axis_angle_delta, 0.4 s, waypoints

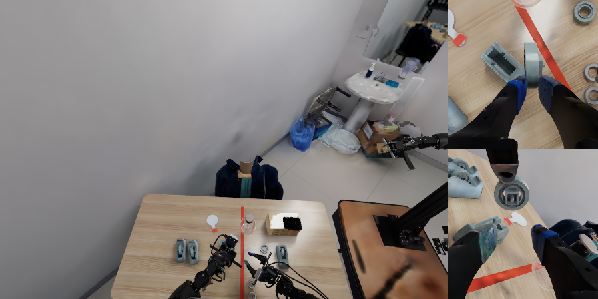R 271 -18 163, 56 83 -2, 69 -46 56, 32. L 291 62 180, 53 -28 -80, -48 -88 -2, 12. Camera -69 66 1278, 68 4 -73, 6 -100 -1

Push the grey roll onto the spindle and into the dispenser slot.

right position: 2.8 -3.9 -0.8; rotation: 0.01 0.71 -0.70 28.9; gripper: 3.3
left position: 2.1 1.5 -4.2; rotation: 0.01 0.19 0.98 24.5; gripper: 0.0
